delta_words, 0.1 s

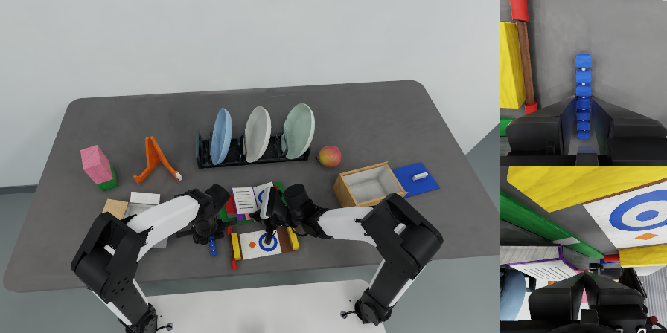R 6 830 362, -80 55 23, -27 1 -96, 0. L -124 862 306, 0 100 -1, -97 0 -23, 16. Camera 878, 0 83 55, 100 1 0

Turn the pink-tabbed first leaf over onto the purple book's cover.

R left 2 near 1 tipaway 0 L right 0 tipaway 0 close 14
